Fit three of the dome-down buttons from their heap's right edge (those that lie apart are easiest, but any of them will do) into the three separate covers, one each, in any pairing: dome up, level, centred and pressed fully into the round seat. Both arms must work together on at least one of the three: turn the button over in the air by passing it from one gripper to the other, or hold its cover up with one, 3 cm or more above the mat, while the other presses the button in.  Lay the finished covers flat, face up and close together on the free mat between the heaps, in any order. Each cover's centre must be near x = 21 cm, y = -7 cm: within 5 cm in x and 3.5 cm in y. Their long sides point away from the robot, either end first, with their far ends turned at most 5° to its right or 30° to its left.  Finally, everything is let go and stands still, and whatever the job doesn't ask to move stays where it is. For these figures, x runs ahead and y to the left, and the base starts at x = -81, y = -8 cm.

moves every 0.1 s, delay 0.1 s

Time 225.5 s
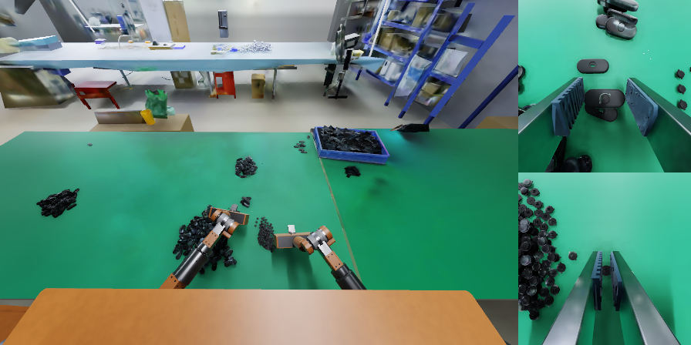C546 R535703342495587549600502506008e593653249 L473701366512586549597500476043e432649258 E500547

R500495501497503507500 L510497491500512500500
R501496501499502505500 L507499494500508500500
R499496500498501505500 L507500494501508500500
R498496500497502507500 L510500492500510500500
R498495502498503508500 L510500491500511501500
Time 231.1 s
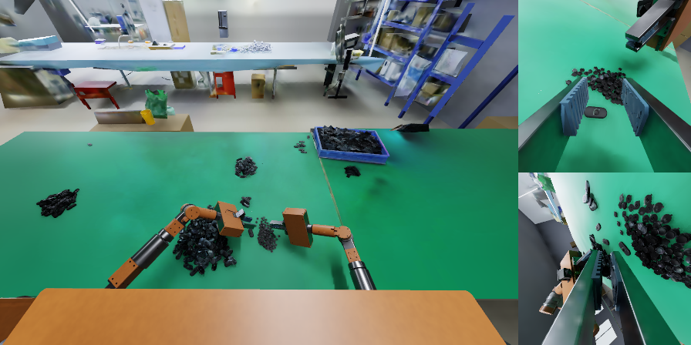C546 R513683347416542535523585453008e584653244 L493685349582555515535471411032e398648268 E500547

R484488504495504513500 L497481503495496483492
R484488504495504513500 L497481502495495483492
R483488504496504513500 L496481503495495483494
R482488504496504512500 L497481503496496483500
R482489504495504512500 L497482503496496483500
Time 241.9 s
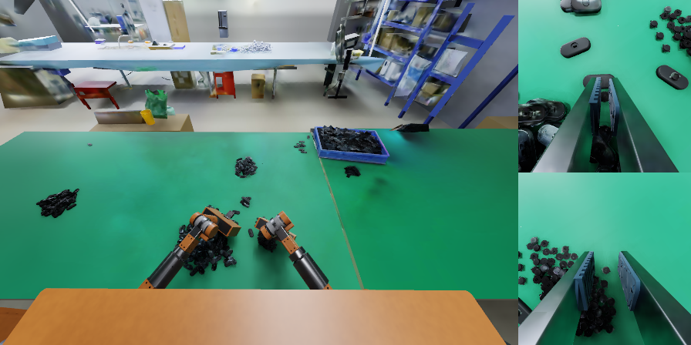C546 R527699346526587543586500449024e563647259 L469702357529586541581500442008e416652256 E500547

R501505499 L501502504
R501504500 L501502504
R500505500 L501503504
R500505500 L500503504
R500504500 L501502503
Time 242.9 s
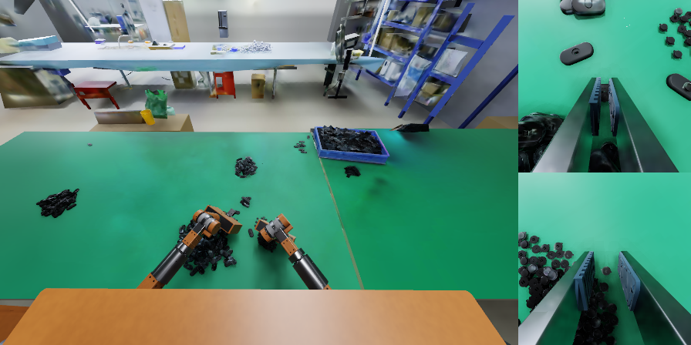C546 R527703346526587543586500449024e563647259 L470704361529586541581500442008e417651259 E500547

R500504499 L501502503
R500502500 L500503502
L500504501
L500503500
hold
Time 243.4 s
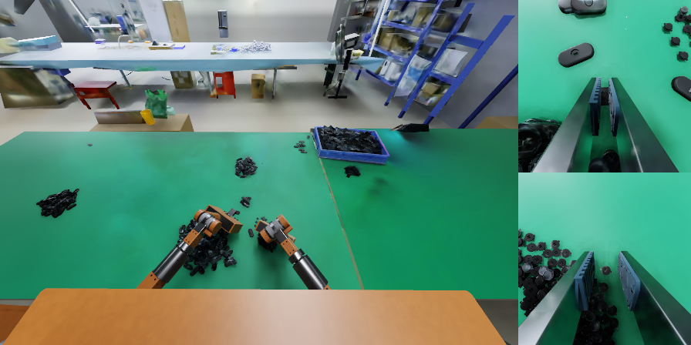C546 R527704345526587543586499449024e563647259 L471705362529586541581500442008e417651260 E500547

hold
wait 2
L500501500500500501514
hold
L500500500500500500496
L500500499500500500490
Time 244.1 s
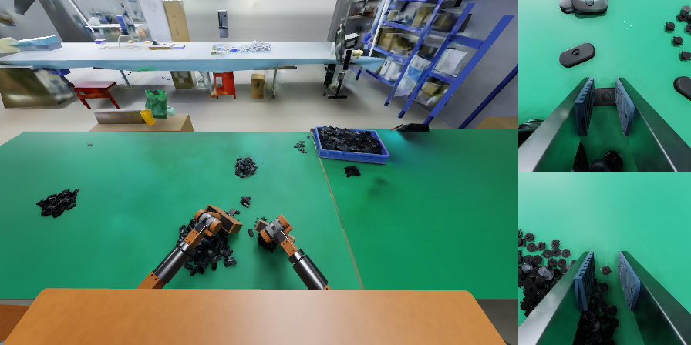C546 R527704345526587543586499449024e563647259 L471705362529586541581500442015e417651260 E500547

hold
hold
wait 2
L500499500
L500498500
L500497500
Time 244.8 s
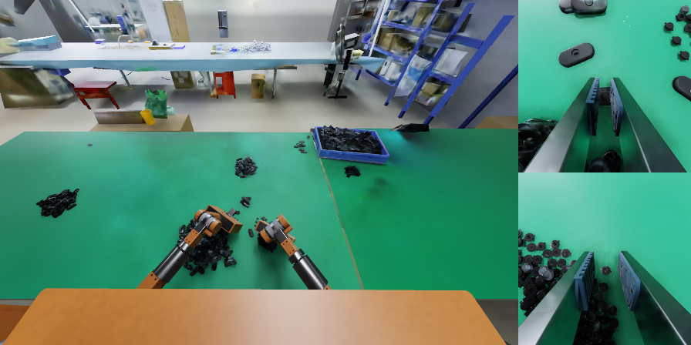C546 R527704345526587543586499449024e563647259 L471705362529586541581500442011e417651260 E500547

L500499500500500500494
L500502500500500500494
L500502500
L500501500
L500502500
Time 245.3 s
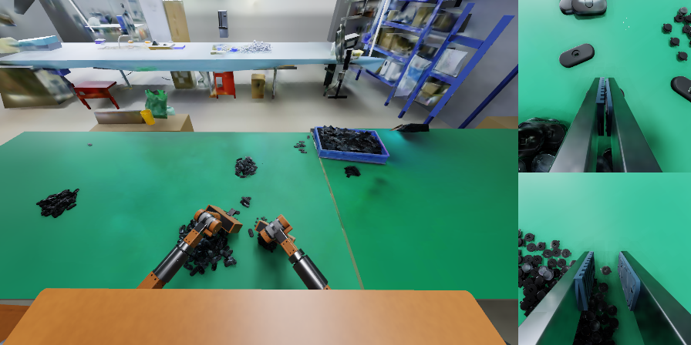C546 R527704345526587543586499449024e563647259 L471705362529586541581501442001e417651260 E500547

L500502500
L500502500
L500502500500500500505
L500502500500500500505
L500500500
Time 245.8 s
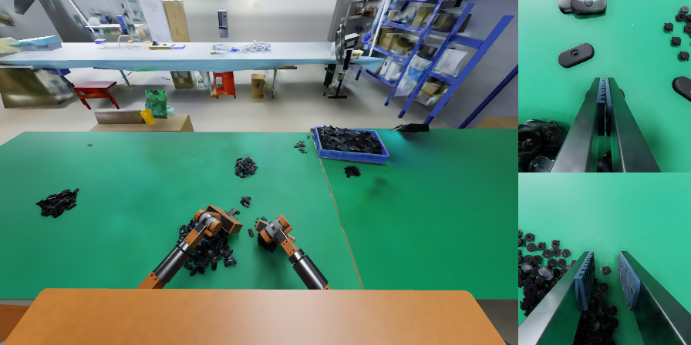C546 R527704345526587543586499449024e563647259 L471705362529586541581501442001e417651260 E500547

hold
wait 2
L500498500500500500540
L500495500500500500540
L500496500500497500540
L500499501500494500529
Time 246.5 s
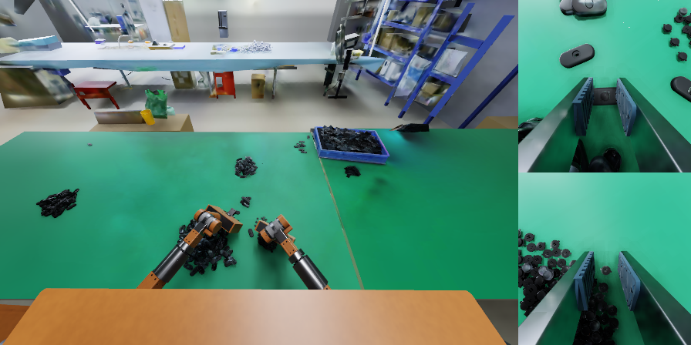C546 R527704345526587543586499449024e563647259 L470704363528586542582501443035e418651260 E500547

L501500500500496500517
L501500499500499500505
hold
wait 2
R500502500500500500495 L499502500
R500504500500500500495 L499503499500501500500
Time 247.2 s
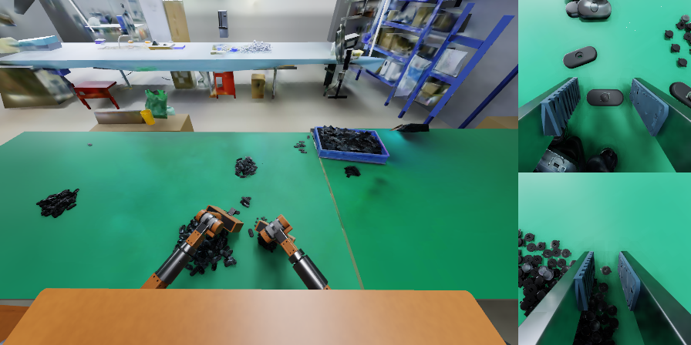C546 R527704345526587543586500449023e563647259 L471704362527586543584501446052e420651259 E500547

R500504499500500500494 L499503499
R500504500 L500504499
R500504500 L500504500
R500503500 L500504500
R499503500 L500505500
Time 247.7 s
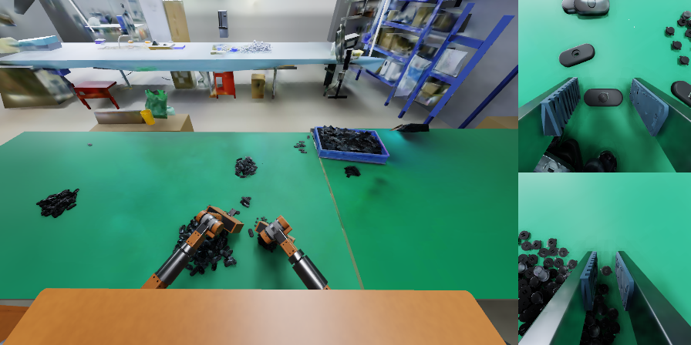C546 R527706345526587543586500449018e563647258 L471705362527586543584501446052e420651259 E500547

R500502500 L500504500
R500502500
hold
R500502500
hold
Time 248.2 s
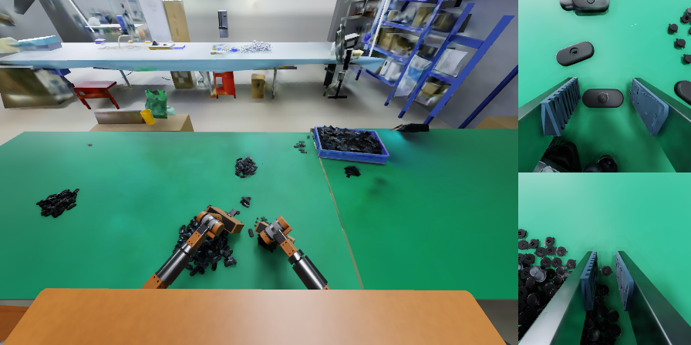C546 R527707345526587543586500449018e563647258 L471706362527586543584501446052e420651259 E500547

R500502499
R500502500
R500502500
R500500500
hold
R500500500
hold
R500500499500500500495 L500500500500500500495
R500500499500500500495 L500500500500500500495
R500500500500500500495 L500500500500500500495
R500501500500500500495 L500500500500500500495
R500501500500500500495 L500501500500500500495
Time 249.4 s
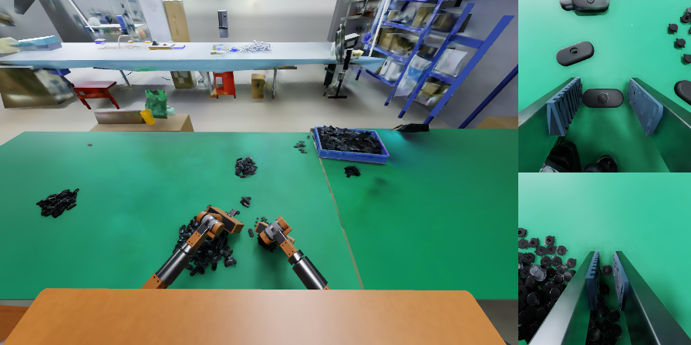C546 R526707345526587543586500449011e563647258 L471706362527586543584501445045e420651259 E500547

R500500500500500500495 L500501500500500500495
R500500500500500500495 L500500500500500500495
R500500500500500500495 L500500500500500500495
R500501500500500500495 L500501500500500500495
R500501500500500500495 L500501500500500500495
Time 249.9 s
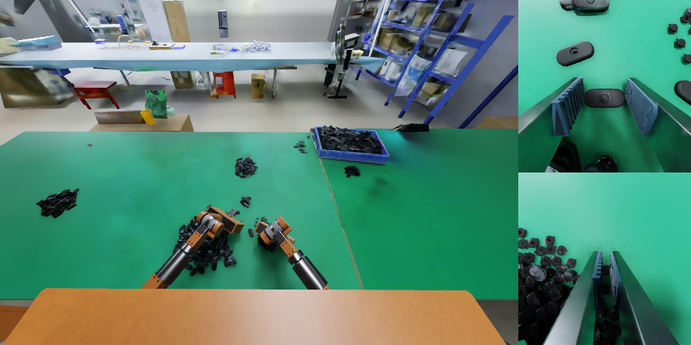C546 R526707345526587543586500449007e563647258 L471706362527586543584501445042e420651259 E500547

R500500500500500500507 L500500500500500500507
hold
hold
hold
R500498500 L503496497500502500500
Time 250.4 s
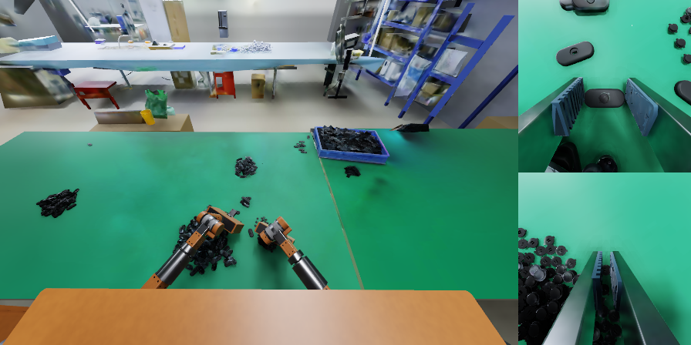C546 R526707345526587543586500449007e563647258 L471706362527586543584501445043e419651259 E500547

R500495500 L505491494500504500500
R501496500 L504494496
R500496500 L505496495500504500500
R500495500500500501500 L507495492500506500500
R500494500500500502500 L509494491500507500500
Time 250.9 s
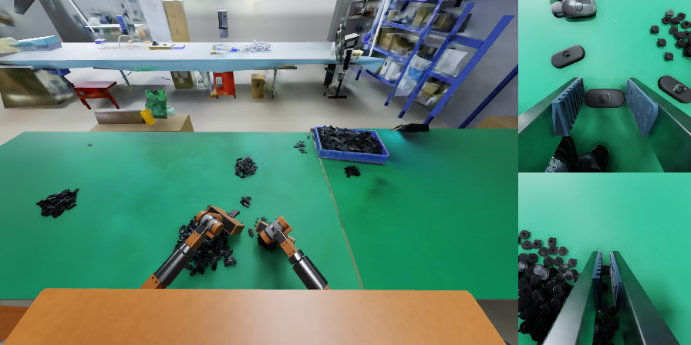C546 R526705345525587543586500449007e564648258 L474703359530586541579501439043e418651259 E500547

R500494501 L508494491500507500500
R500494500500500505500 L508496491500507500500
R501494500500501508500 L509498490500507500500
R502495500499501508500 L510498490500507500500
R501495500499501508500 L509498490500506500500
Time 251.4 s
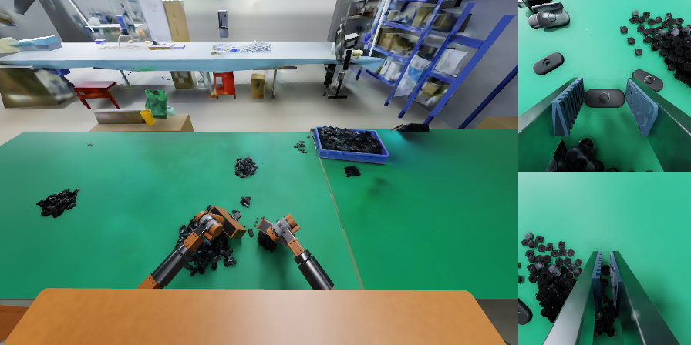C546 R526702345517589542585508448007e566649256 L479701354536586536571500429043e416651259 E500547

R502495500500501508500 L509500490500506500500
R502495500500501508500 L509502490500507500500
R502496500500501507500 L508503491500507500500
R501496500500501507500 L507502492500506500500
R501497500500501505500 L504501495500504500500
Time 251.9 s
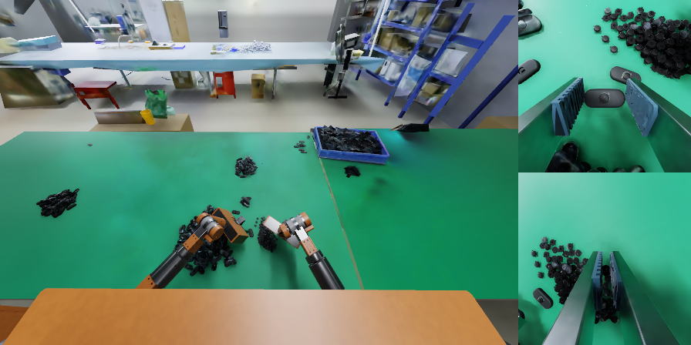C546 R527699345504591541582520447007e570650254 L483702349540586531562500421043e414651259 E500547

R501498500500501505500 L504502496500504500500
R501498500499500507500 L505503495500506500500
R502498500499501508500 L505503495500507500500
R502498500500501507500 L504503496500506500500
R501499499500500504500 L503502497500504500500
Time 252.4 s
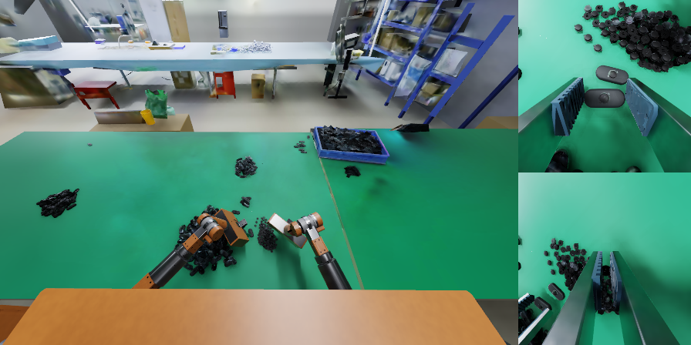C546 R527697345494591541578530445007e573651252 L486703346543586527553500415043e412651261 E500547

R501499500500501505500 L502502497500504500500
R500499500500501508500 L502502497500506500500
R502499500499501507500 L502502497500506501500
R502499500499501506500 L502502498501506501500
R501500500500500505500 L502502498501504500500
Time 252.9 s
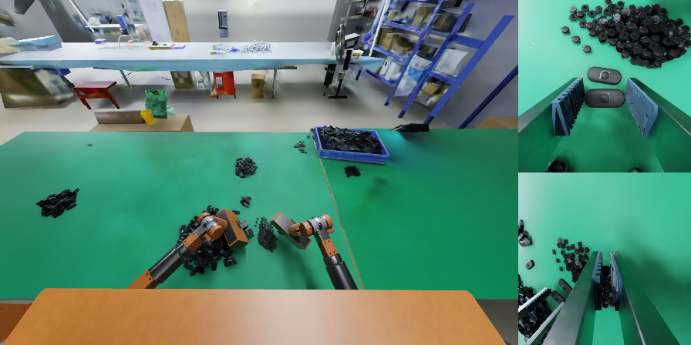C546 R527696345484590540573538444007e576652249 L487704344545586523545501410043e410650264 E500547

R501500500500500506500 L501503498500505500500
R501500500500501508500 L502502498500507500500
R502500500499502509500 L502502499500507500500
R502501499499501507500 L501502499500506500500
R502500500500501508500 L501502499500504500500
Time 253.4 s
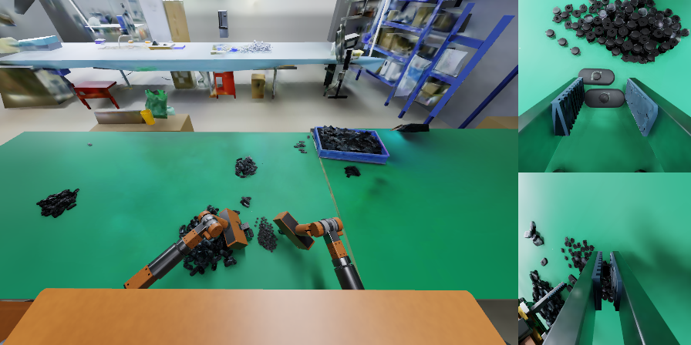C546 R527696345472587540567547443007e580653246 L488705343547586518534500406042e408649266 E500547

R501500499500501511500 L501503498
R502501499499501510500 L502503498500502500500
R502501499499501510500 L501503499
R501500500500501512500 L501504499
R502502500499501510500 L501503499
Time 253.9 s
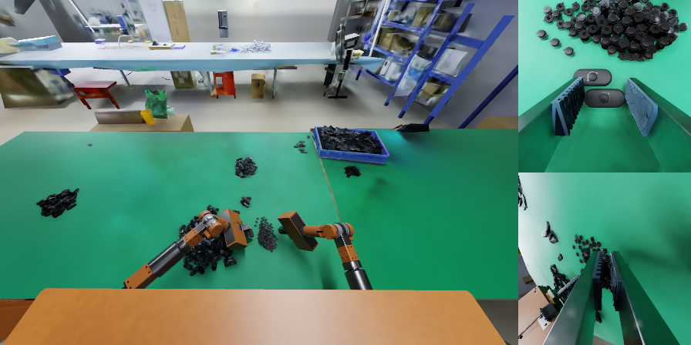C546 R527695345455579541554561442007e584653243 L489706343548586516532500405042e407649267 E500547

R502502499499501504500 L500502499500500500514
L500501500500500500510
hold
hold
hold
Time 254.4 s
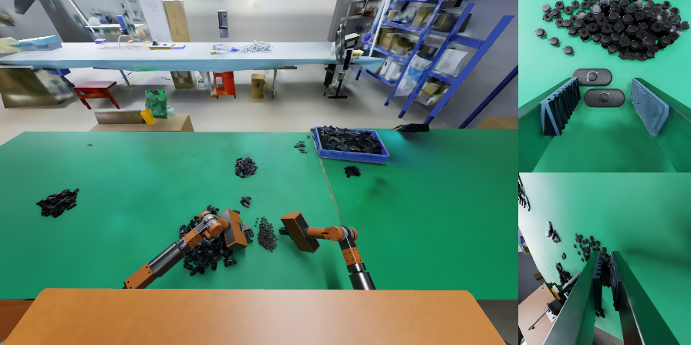C546 R527696344452578540552562441007e586653241 L489706343548586516532501405053e407649267 E500547

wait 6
R495497501500501506500 L500494500
R490493502500501512500 L500487500
R489491503499501513500 L501481502498498492495
R487489504499502512500 L501479504496496485495
R486488504499502512500 L498480506496495484492
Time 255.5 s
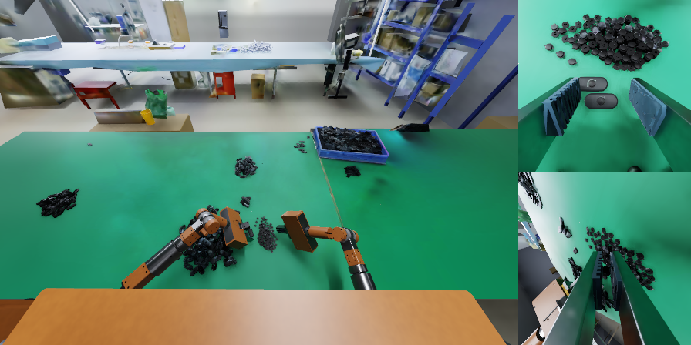C546 R523691346440569541539570440007e585653240 L490699343557581515534494406049e405649267 E500547

R485489503499501513500 L499480505495496483492
R485489504500501513500 L499480505495496483492
R485489503500501513500 L498480506496495483492
R485489503499501513500 L499481505496495483492
R485489503499502513500 L498481505495496484492
